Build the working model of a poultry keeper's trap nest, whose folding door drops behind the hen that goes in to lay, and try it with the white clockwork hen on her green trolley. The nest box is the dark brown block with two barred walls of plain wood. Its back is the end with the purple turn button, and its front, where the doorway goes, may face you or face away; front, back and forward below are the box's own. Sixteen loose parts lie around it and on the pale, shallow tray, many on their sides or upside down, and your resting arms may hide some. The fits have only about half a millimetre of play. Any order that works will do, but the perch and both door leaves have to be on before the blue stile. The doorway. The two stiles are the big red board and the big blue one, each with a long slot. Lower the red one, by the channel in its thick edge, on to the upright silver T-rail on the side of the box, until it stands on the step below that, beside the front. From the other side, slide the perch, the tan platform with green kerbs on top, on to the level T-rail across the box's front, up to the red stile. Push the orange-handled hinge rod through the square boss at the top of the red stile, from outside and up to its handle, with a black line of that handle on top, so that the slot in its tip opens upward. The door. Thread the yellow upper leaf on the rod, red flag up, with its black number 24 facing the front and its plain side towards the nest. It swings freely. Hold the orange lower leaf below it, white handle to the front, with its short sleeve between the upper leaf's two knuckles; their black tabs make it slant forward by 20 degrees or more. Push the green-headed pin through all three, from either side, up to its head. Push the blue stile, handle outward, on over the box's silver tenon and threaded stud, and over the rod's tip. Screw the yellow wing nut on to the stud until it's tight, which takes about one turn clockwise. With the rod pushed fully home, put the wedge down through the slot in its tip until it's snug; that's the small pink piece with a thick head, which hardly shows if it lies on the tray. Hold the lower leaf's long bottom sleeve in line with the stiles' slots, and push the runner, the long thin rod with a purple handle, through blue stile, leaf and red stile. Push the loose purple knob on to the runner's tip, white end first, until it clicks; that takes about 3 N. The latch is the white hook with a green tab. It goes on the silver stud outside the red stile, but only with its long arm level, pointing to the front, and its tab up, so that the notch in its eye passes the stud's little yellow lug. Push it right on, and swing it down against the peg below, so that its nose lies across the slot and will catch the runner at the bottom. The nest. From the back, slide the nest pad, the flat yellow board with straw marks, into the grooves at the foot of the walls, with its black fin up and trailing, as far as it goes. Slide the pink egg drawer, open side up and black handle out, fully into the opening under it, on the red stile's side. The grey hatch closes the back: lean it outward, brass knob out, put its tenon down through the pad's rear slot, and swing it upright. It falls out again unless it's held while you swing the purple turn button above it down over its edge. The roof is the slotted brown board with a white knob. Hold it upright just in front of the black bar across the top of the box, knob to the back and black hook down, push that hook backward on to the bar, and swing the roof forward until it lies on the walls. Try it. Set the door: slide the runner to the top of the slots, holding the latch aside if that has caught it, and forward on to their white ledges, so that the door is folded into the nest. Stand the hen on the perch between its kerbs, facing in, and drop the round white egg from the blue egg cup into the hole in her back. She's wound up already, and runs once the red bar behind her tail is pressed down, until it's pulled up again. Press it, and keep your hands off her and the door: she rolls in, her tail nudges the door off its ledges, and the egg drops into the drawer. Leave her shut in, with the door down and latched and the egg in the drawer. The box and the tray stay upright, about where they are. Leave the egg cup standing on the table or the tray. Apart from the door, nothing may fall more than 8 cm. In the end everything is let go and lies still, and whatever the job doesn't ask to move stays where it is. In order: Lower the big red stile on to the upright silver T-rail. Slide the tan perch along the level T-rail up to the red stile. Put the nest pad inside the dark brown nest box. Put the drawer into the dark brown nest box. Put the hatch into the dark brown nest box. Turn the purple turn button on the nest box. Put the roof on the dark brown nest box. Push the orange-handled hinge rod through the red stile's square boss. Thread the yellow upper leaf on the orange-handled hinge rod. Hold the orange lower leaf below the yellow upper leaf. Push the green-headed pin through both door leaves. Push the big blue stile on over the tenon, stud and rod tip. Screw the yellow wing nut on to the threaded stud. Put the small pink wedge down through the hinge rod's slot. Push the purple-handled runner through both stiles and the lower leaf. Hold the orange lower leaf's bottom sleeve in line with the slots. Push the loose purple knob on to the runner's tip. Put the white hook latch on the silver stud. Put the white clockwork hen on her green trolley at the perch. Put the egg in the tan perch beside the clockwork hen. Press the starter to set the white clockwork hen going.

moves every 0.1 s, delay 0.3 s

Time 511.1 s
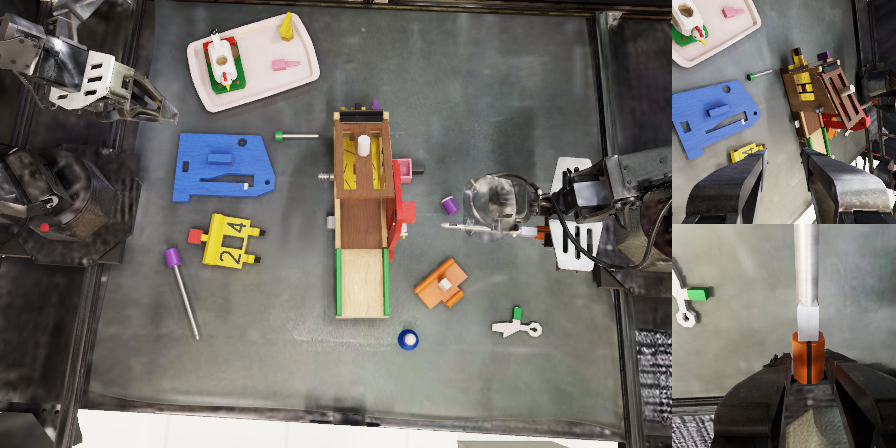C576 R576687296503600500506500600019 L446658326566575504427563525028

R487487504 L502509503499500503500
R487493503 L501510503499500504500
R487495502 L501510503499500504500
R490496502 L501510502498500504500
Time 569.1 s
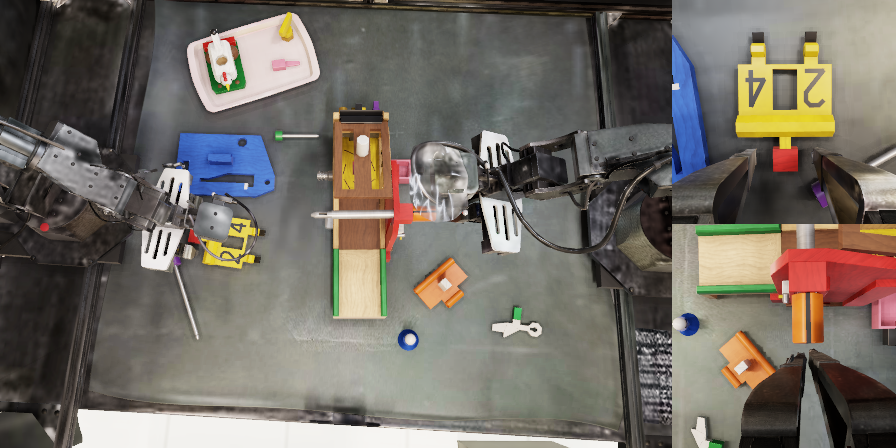C576 R535678298451587500499500600000 L443714298521598497515500599048

L493507503502501503500
L493507503501501503460
L492507503502501503460
L492507504502501503466
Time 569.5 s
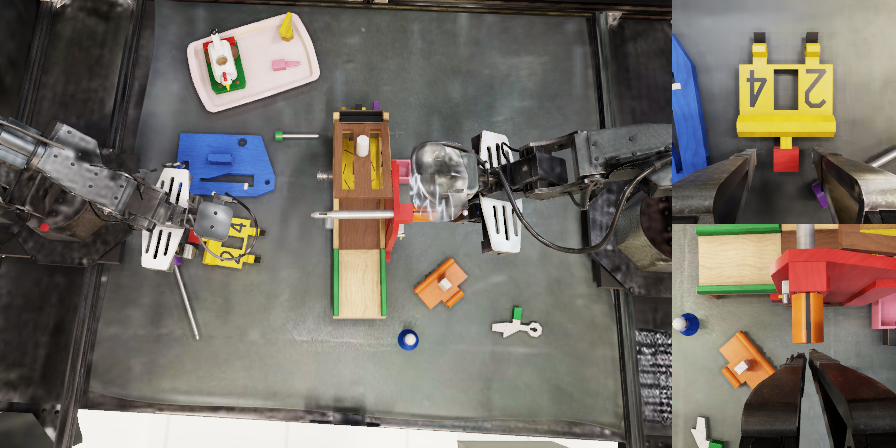C576 R535678298451587500499500600000 L443714298521598497515500599048

L493507504502501503479
L492507503502502503479
L492507504502501504479
L494495503502502503490
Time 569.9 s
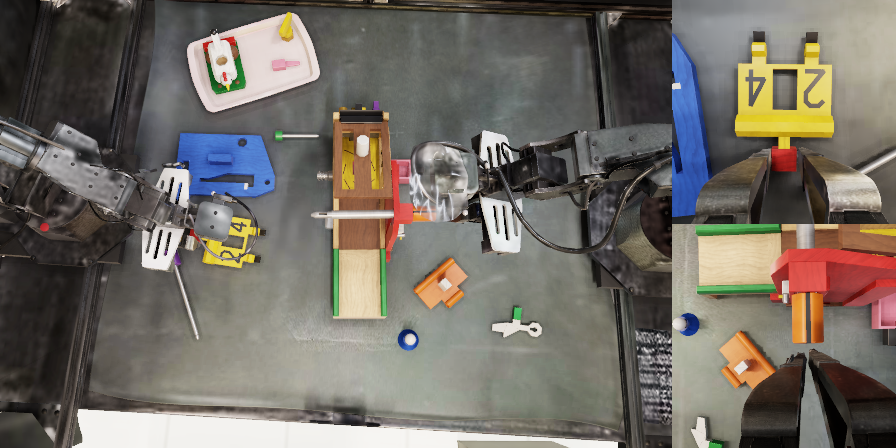C576 R535678298451587500499500600000 L443714298521598497514500599021

L495484503502502503490
L502473502504506503490
L506467501506509504490
L507462502509513506490
L509458503511516507490
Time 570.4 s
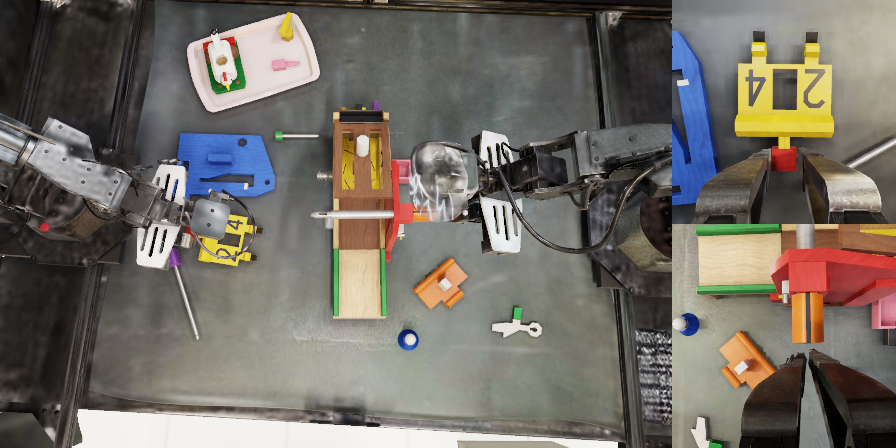C576 R535678298451587500499500600000 L442709299520598498516499599021

L508453505512518507490
L507449506512518507490
L506456507513517508490
L505464508514516509490
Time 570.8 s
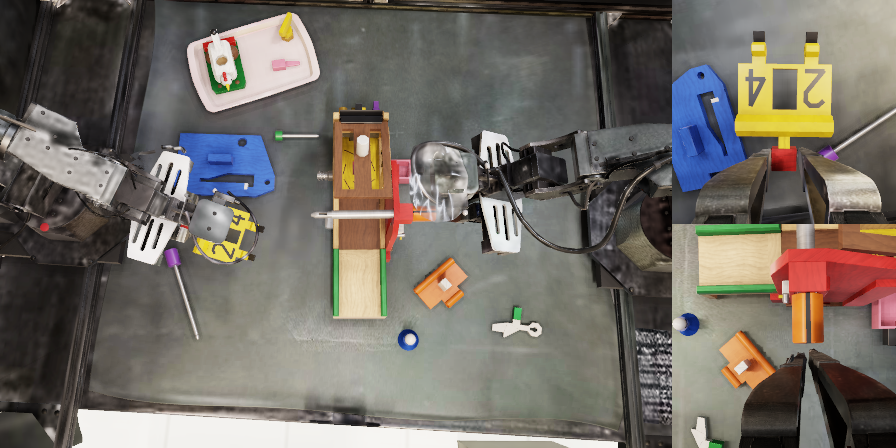C576 R535678298451587500499500600000 L445693299514599505533491594021

L507478508515516509490
L509490508515516509490
L511497507515516509490
L512500506515516510490
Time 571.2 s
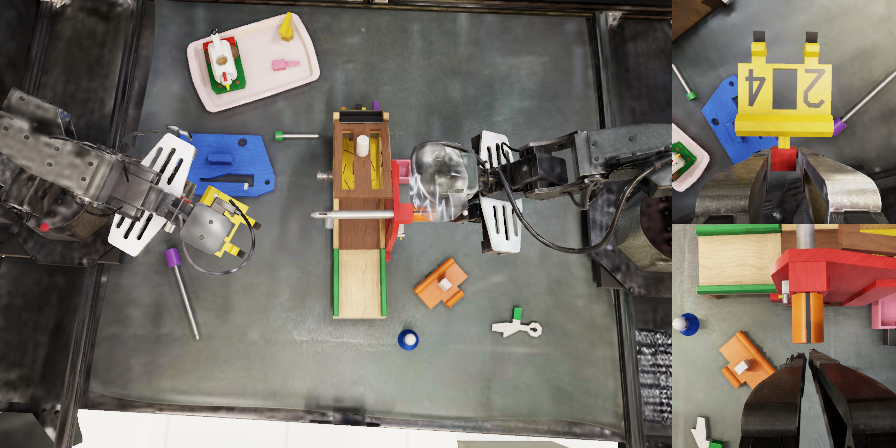C576 R535678298451587500499500600000 L446679302507598517552482584021

L513500505516516510490
L514500505516515510490
L515499504516515509490
L515499504516515510490
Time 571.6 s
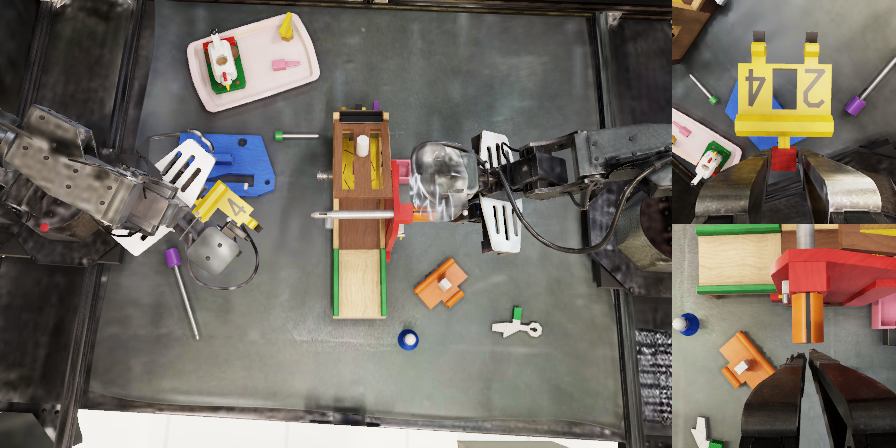C576 R535678298451587500499500600000 L449677304501595531568476569021

L515498503516515510490
L516498502516515510490
L516498500516515510490
L516497499516514510490
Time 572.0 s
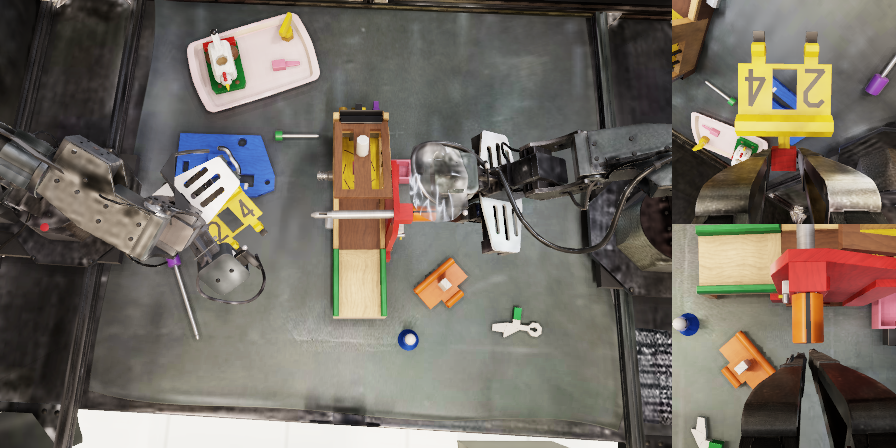C576 R535678298451587500499500600000 L454676306498589546582475552021

L517497498516514510490
L517497498517514511490
L517496496517513511490
L517496495517513510490
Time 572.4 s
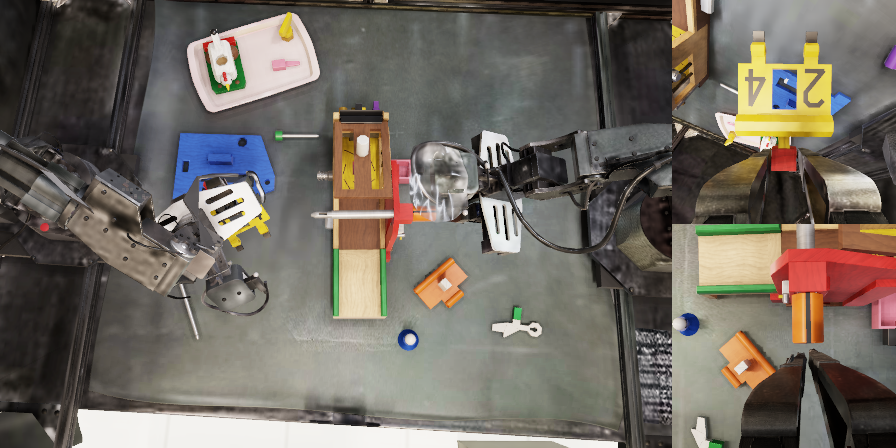C576 R535678298451587500499500600000 L459675305496580560592479534021

L517496493517513510490
L517496492518513511490
L517496491517512510490
L516496491516511509490
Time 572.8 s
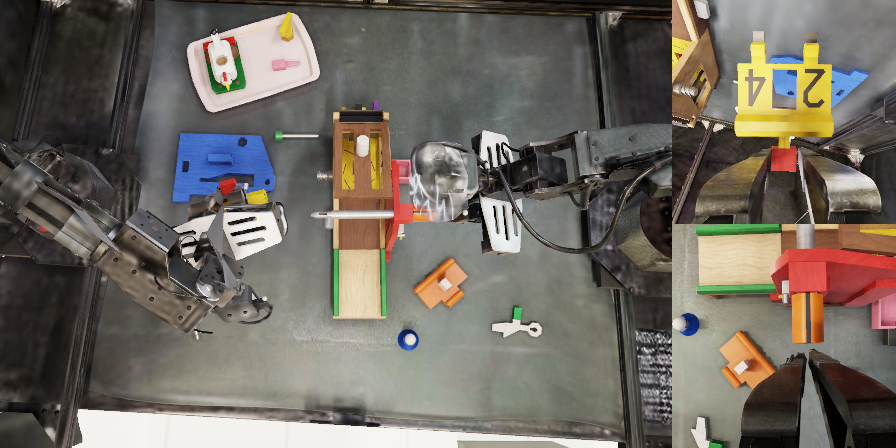C576 R535678298451587500499500600000 L464673304497568573598487516021

L511498494512507506490
L510498496508505503490
L511499497506503503490
L511499497506503502490
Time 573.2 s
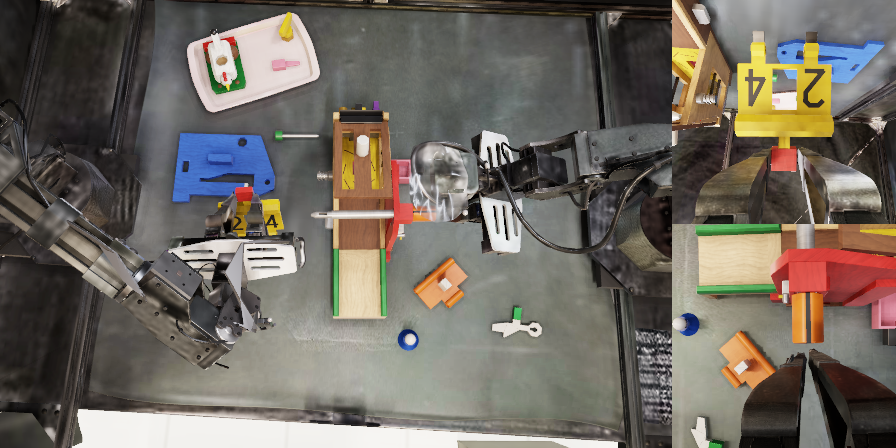C576 R535678298451587500499500600000 L469672302499556583600497503021

L507500498505502502490
L507500500504502501490
L509499499503502501490
L510500500
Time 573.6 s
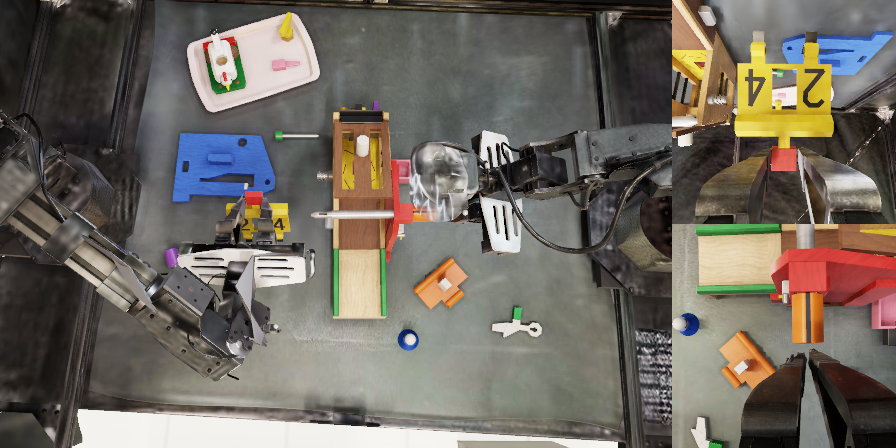C576 R535678298451587500499500600000 L472671301500553585600499501021

L509500501
L506500502
L504500503
L503500503
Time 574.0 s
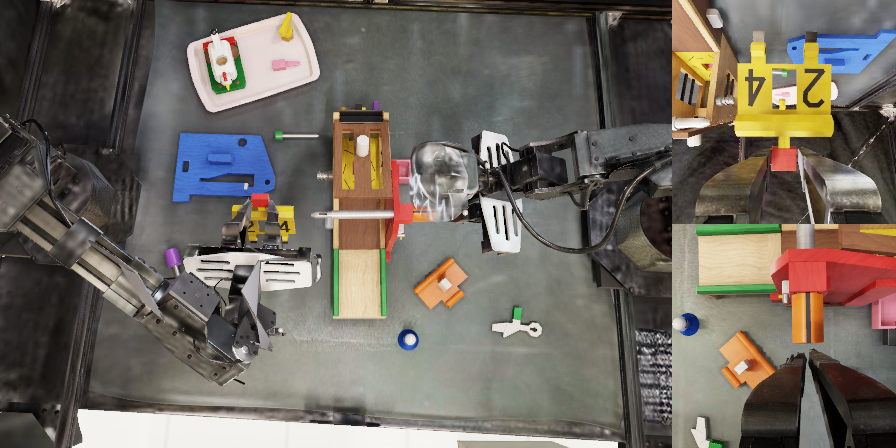C576 R535678298451587500499500600000 L474671300501553585600500499021

L502500503
L502500502
L502500502
L502501502
L502500502
L502501503
L502500502
L502500502
L502500502
L502501503
L502501503
L502500502
L501500502
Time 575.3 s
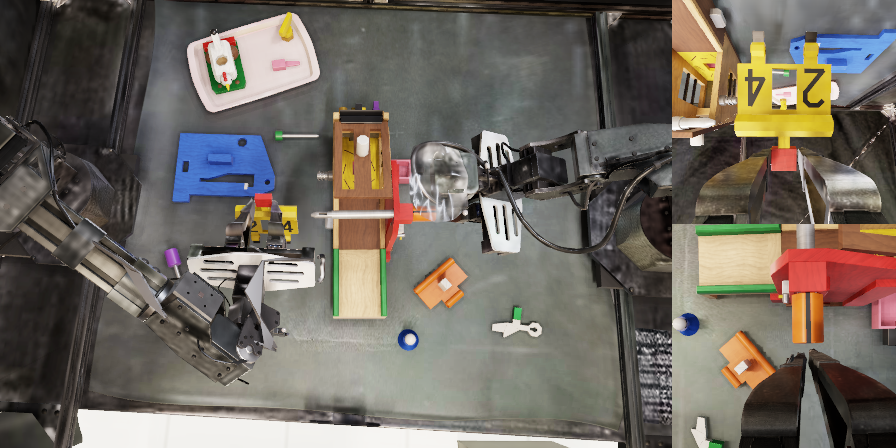C576 R535678298451587500499500600000 L474671300501552585600500499021

L501500502
L501500502
L501500502
L501500502
L501500502
L501500502
L501500502
L501500502
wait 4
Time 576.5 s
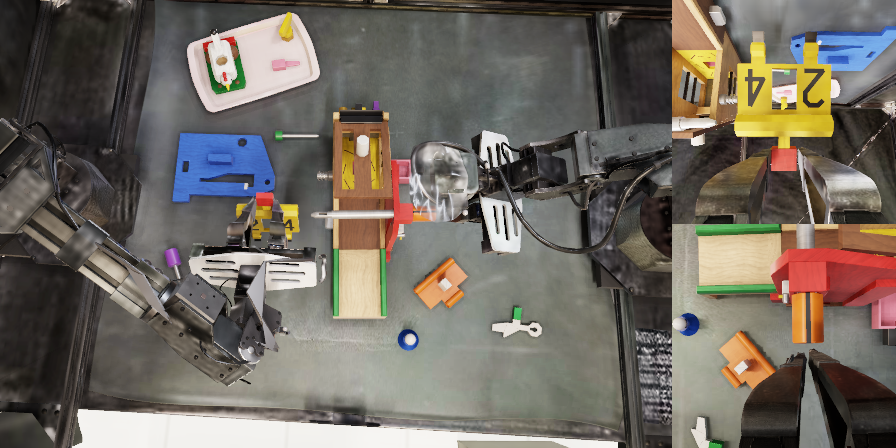C576 R535678298451587500499500600000 L475671300501551586600500499021

hold
L502501497501500498490
L504502495502500497490
L505503493502500497490
L504501493
L503501495
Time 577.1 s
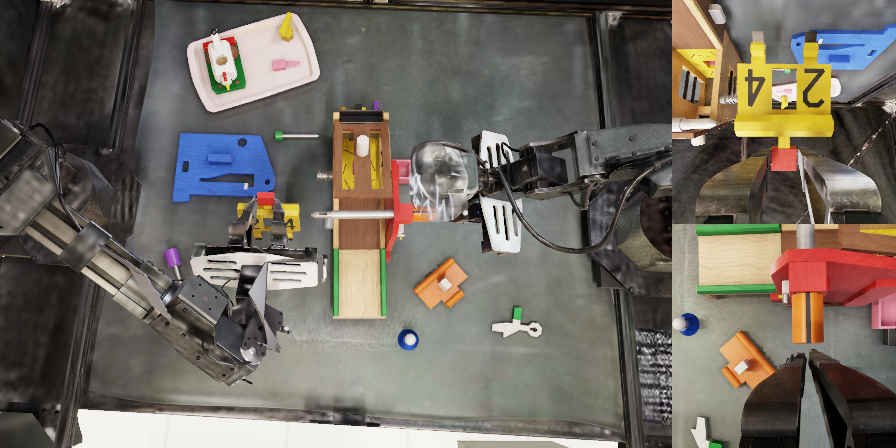C576 R535678298451587500499500600000 L476672300501550587600500499021

L505499497
L506499498
L506500499
L504500500
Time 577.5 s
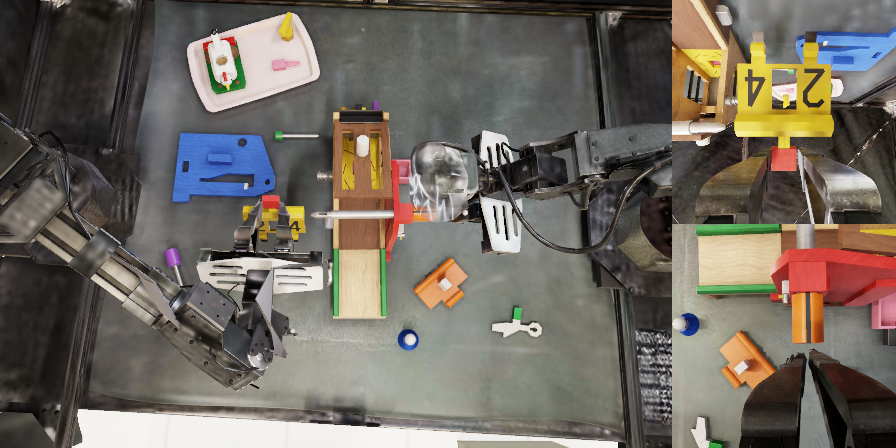C576 R535678298451587500499500600000 L477672300501549587600499499021

L503499500
L502499500
hold
hold
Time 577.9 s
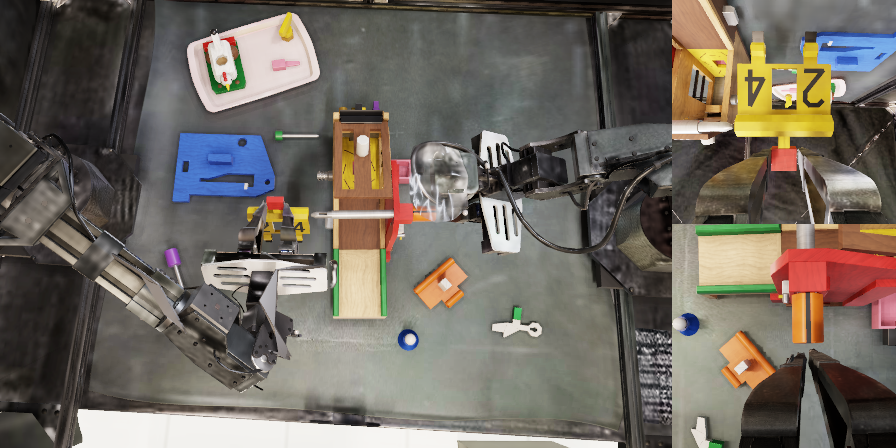C576 R535678298451587500499500600000 L478672299502549587600498499021

hold
L501499498
L501498498
L500498498
L499498497499500501490
L501499498
L503499498
L504500499
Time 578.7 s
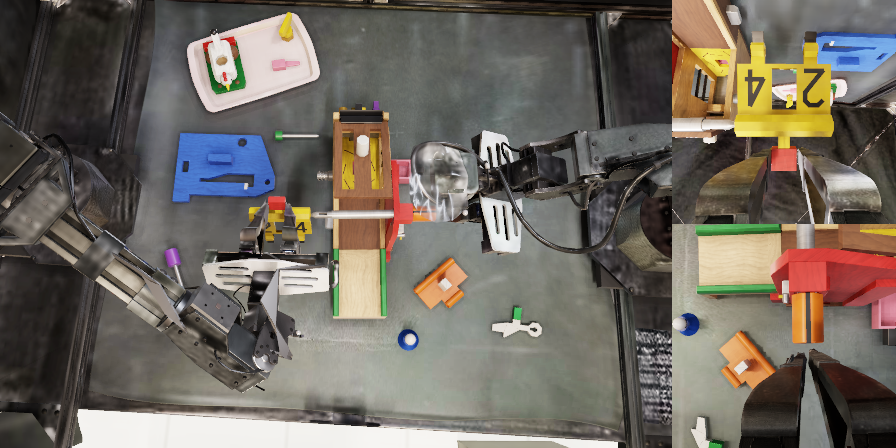C576 R535678298451587500499500600000 L479672299502549587600498499021

L504500500
L504500500
L505500500
L504500500
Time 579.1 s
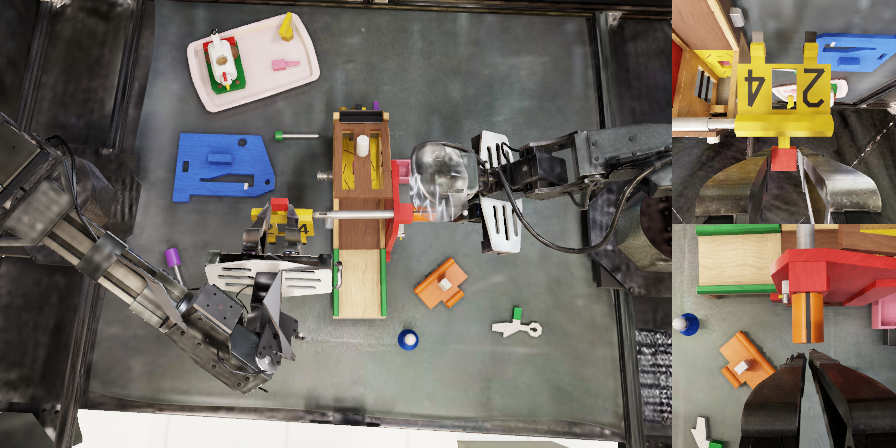C576 R535678298451587500499500600000 L480672299502550587600498499021

L505499500
L505500500
L504500500
L504499499
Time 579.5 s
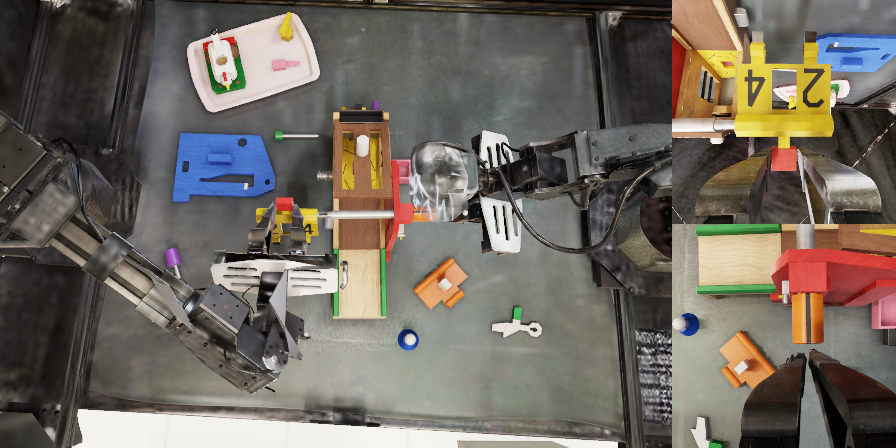C576 R535678298451587500499500600000 L482672299502550587600498499021

L505500500
L505499500
L505499500
L503499500
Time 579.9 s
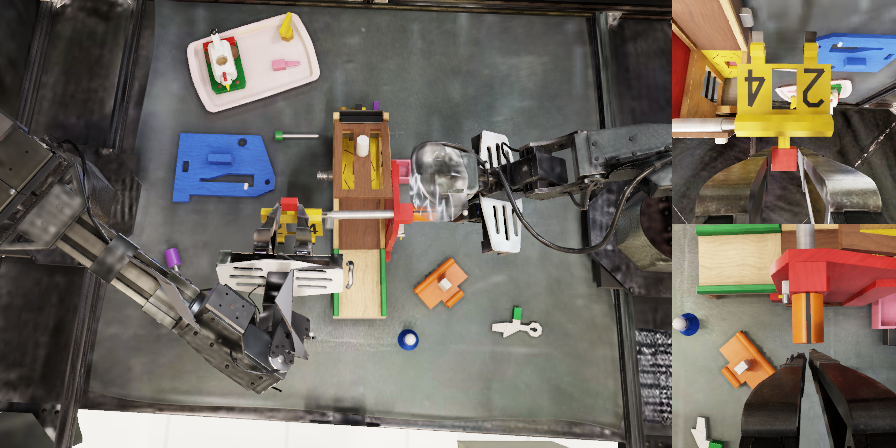C576 R535678298451587500499500600000 L483672299502550587600498499021

hold
hold
hold
L502500500500500500506
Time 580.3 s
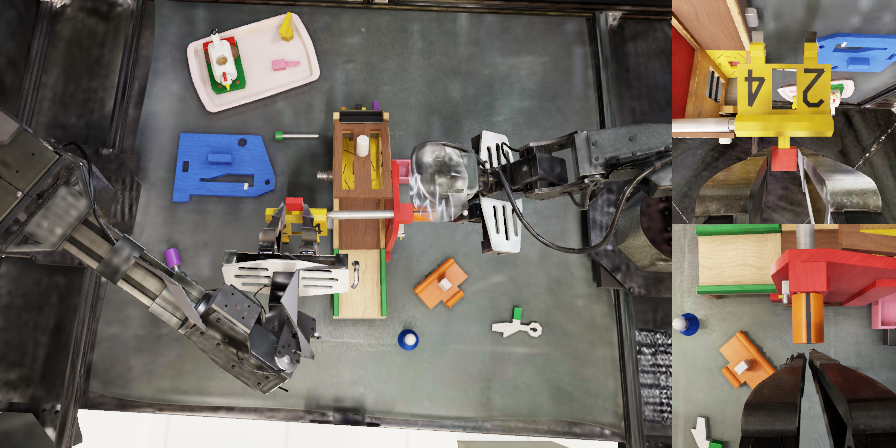C576 R535678298451587500499500600000 L485672299502550587600498499021

L503500500
L504500500
L505500500
L505500500
L505500500
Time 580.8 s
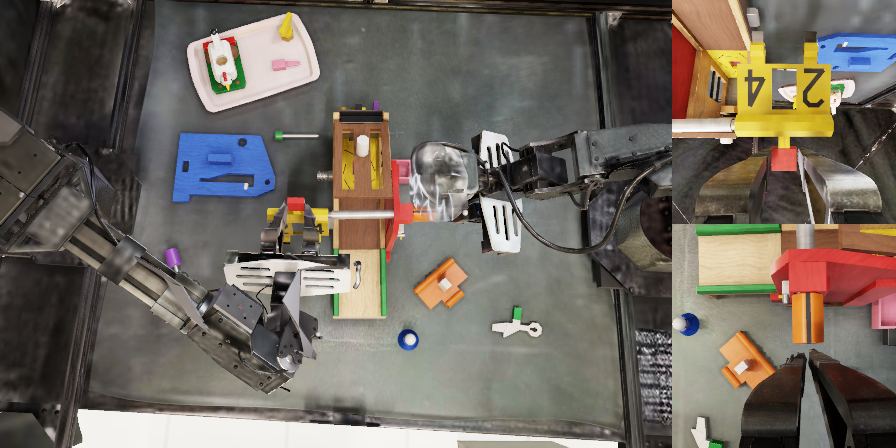C576 R535678298451587500499500600000 L485672299502550587600499499021

L505500501
L505499501
L506499500
L507500500
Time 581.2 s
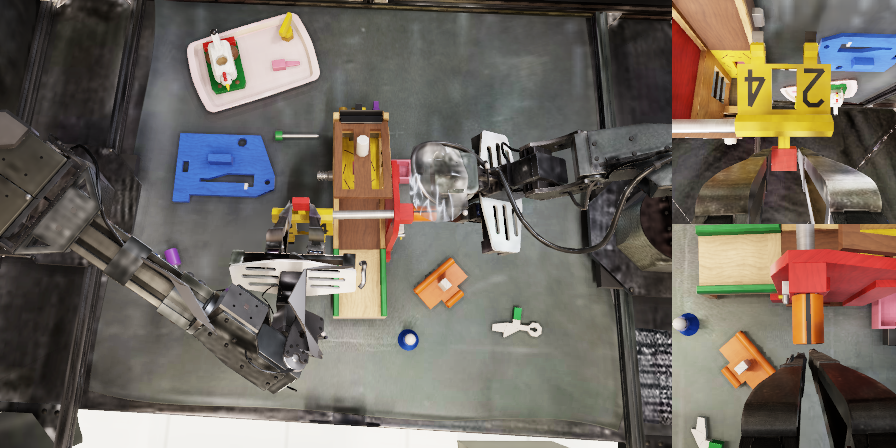C576 R535678298451587500499500600000 L487672299502550587600499499021

L506500500
L506499500
L507499500
L506499500
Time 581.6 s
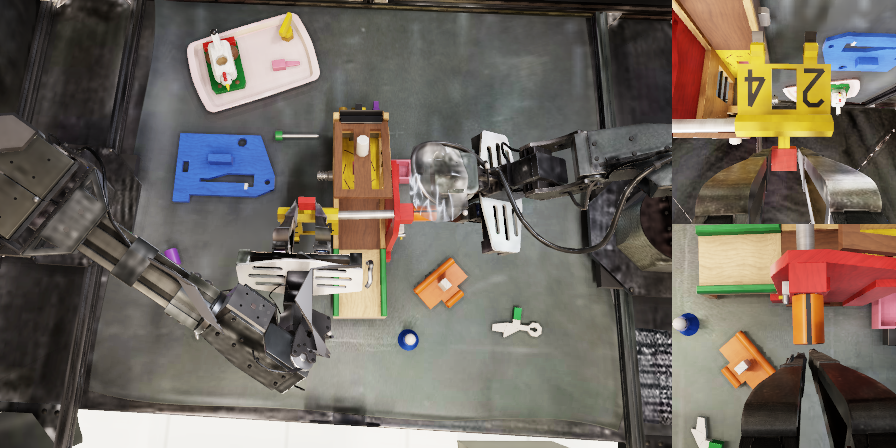C576 R535678298451587500499500600000 L489672299502550587600499499021

L506499500
L507499499
L506500500
L506500500
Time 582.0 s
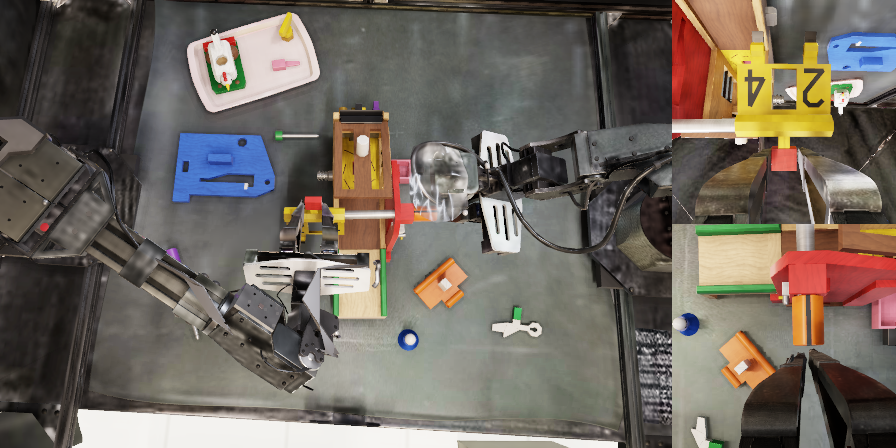C576 R535678298451587500499500600000 L491672299502550587600499499021

L508499499
L506499500
L507500500
L508500499
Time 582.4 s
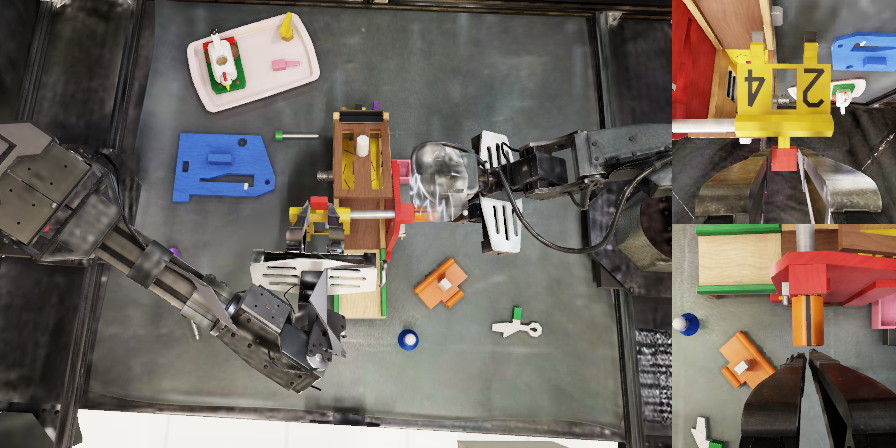C576 R535678298451587500499500600000 L493671299501550587600499499021

L507499499
L504500499
hold
hold
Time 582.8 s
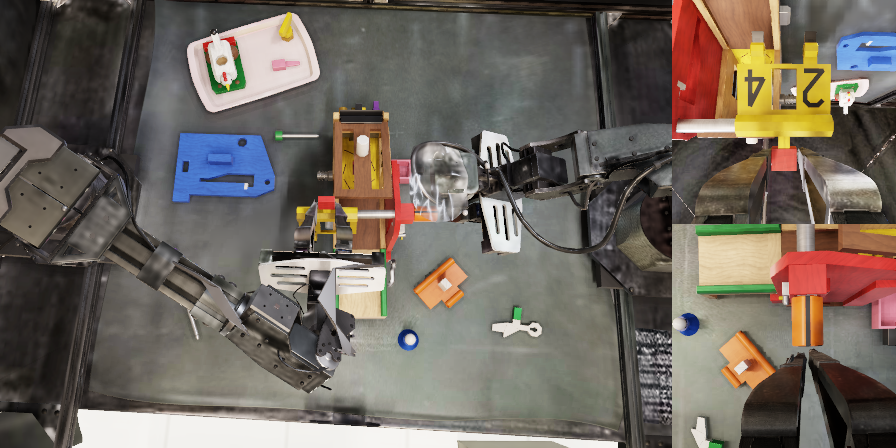C576 R535678298451587500499500600000 L496671299501549587600499499021

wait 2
L503499499
L506500498
L507500499
L507499499
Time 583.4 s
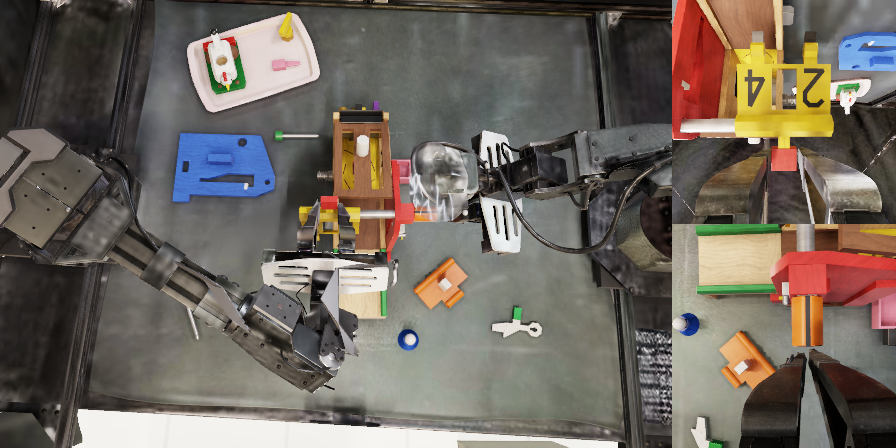C576 R535678298451587500499500600000 L496671299501550587600499499021

L507499499
L506499498
L507500499
L508499498
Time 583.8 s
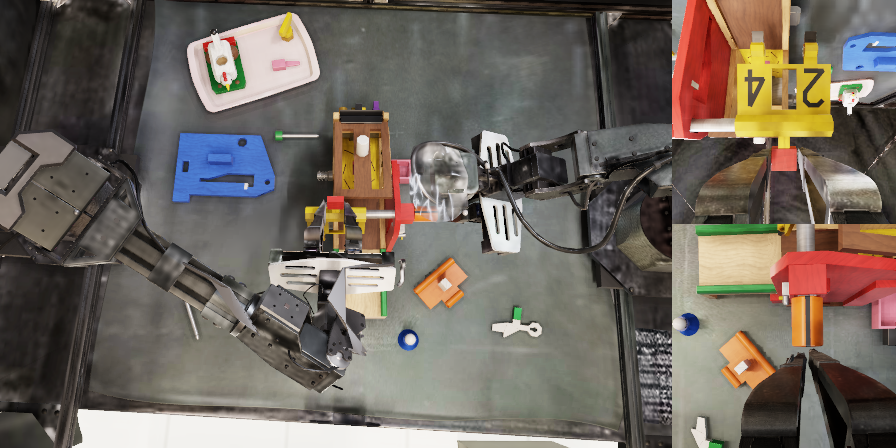C576 R535678298451587500499500600000 L499671299501550587600499499021

L507499499
L507499499
L507499498
L507500498
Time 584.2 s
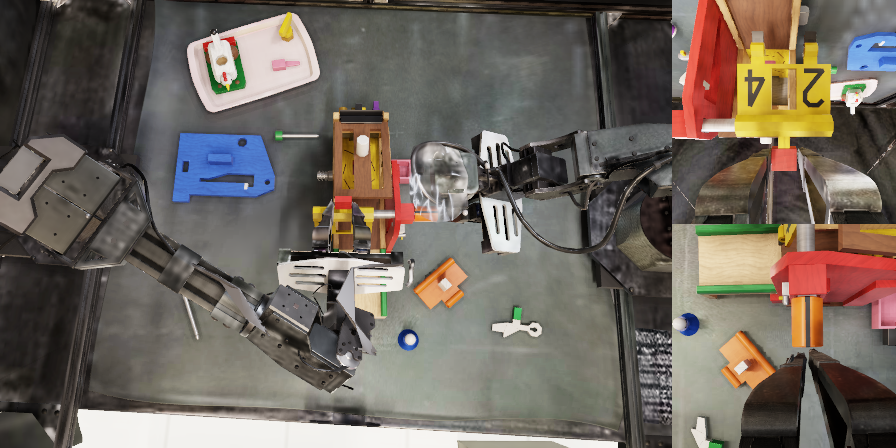C576 R535678298451587500499500600000 L501671299501550587600499499021

L507499498
L507500499
L506499499
L505499498
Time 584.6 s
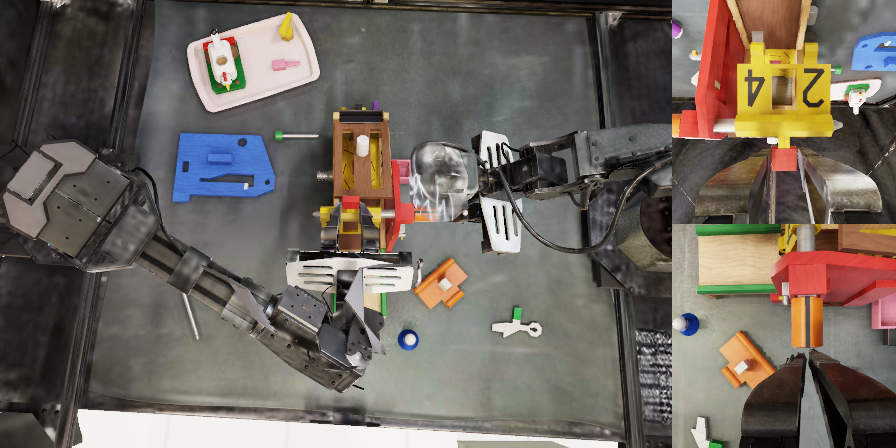C576 R535678298451587500499500600000 L504671299501550587600499499021

L505499498
L505499499
L505499499
L503499499
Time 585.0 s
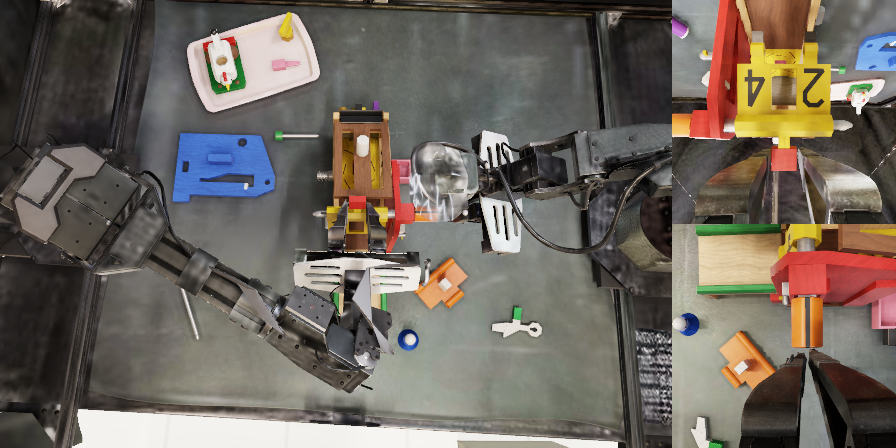C576 R535678298451587500499500600000 L506671299501550587600499499021

L501499498
hold
hold
hold
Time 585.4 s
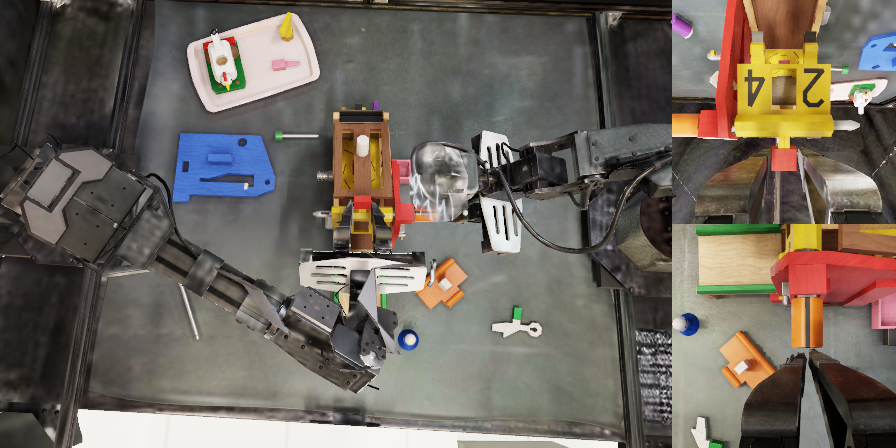C576 R535678298451587500499500600000 L507671299501550587600498499022

L500499499500501500525
L500499499500501500525
L499500499500501500516
hold
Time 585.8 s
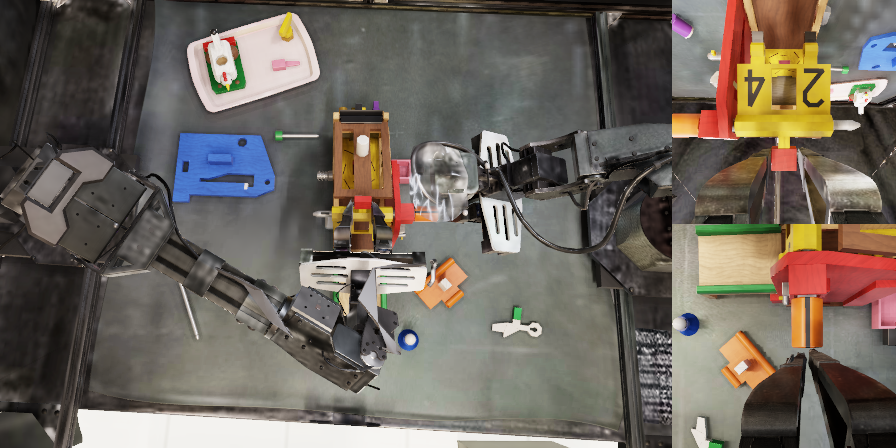C576 R535678298451587500499500600000 L507671299501550587600499499030

hold
hold
L498498499
L498493490
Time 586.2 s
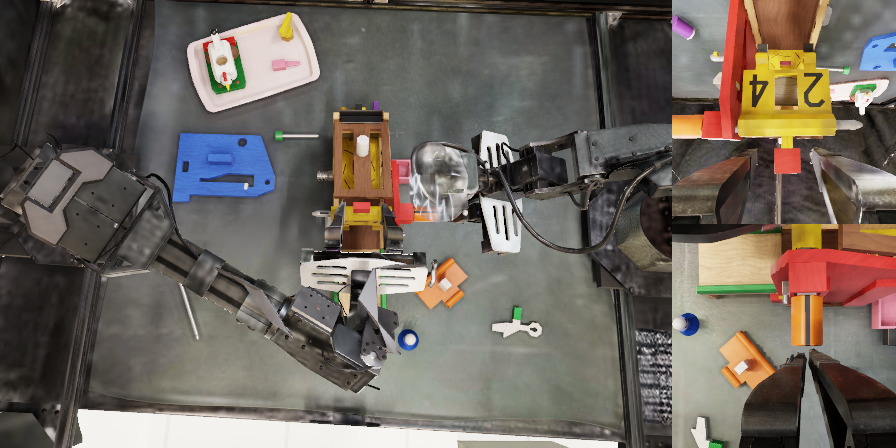C576 R535678298451587500499500600000 L507672299502550587600499499046

L499487480
L503482475502502497500
L507482475504503494500
L514479481507505489500
L519478486509506486500
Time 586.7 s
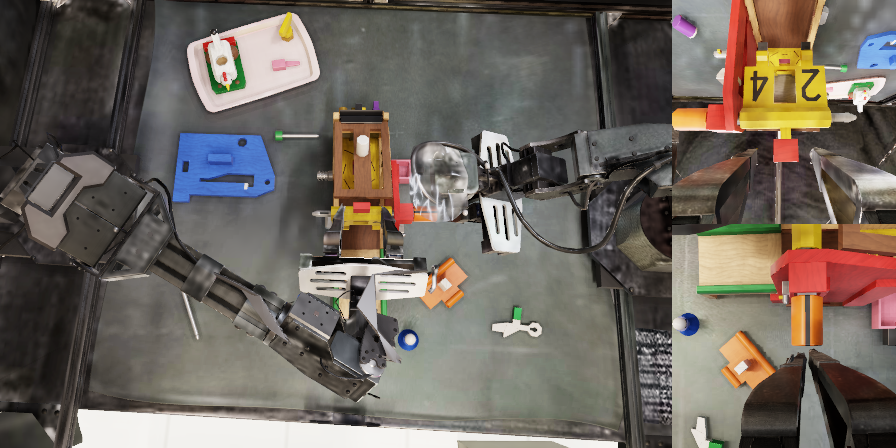C576 R535678298451587500499500600000 L507668295503549587600498498046

L522475487510508484500
L523474485511509483500
L522470483507510483496
L522466481503512484500
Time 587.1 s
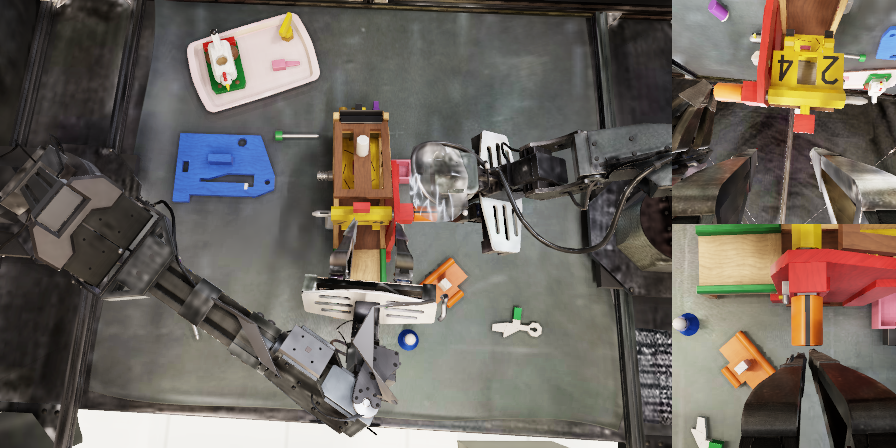C576 R535678298451587500499500600000 L513661290515538591598485490046

L515475487501508488500
L513472488498509490500
L513465487495511490500
L512463487494511490500
